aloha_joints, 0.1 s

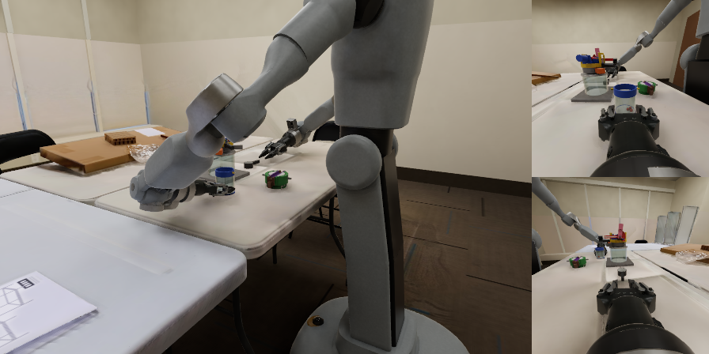R joints -27 49 -34 31 59 37 -85, 488 -252 29, 17 95 -25, 98 -18 1, 31. L joints 41 -43 27 -57 -46 -32 72, 401 133 18, -3 -97 -26, -100 3 0, 61. Camera -246 975 371, 49 -82 -29, -86 -51 0
[0.711, -0.749, 0.471, -0.998, -0.795, -0.555, 1.263, 0.60, -0.465, 0.860, -0.593, 0.548, 1.031, 0.643, -1.477, 0.31]

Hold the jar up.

[0.711, -0.749, 0.471, -0.998, -0.795, -0.556, 1.264, 0.20, -0.465, 0.860, -0.593, 0.548, 1.031, 0.643, -1.477, 0.32]
